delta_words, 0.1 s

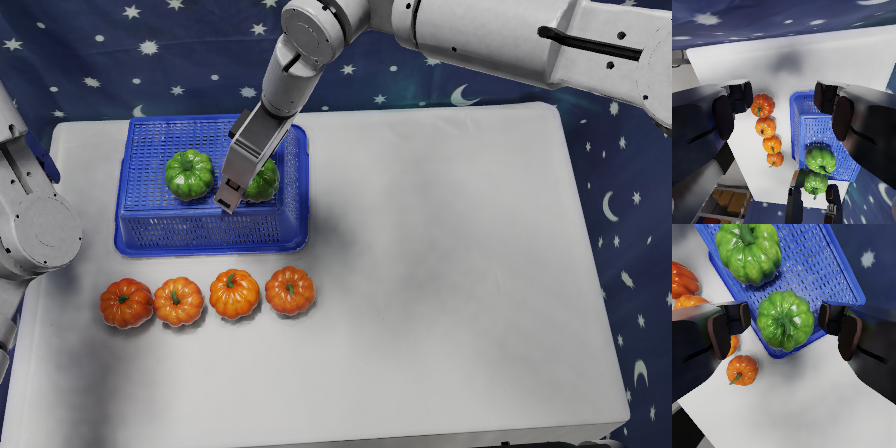R -144 875 471, -27 95 17, 52 -1 85, 101. L -446 822 385, 6 99 -13, 7 12 99, 101. Camera 1018, 0 92 40, 100 0 0

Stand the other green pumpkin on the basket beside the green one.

R right 1 up 1 away 1 tipaway 0 close 1 L right 1 down 2 tipaway 0 open 1
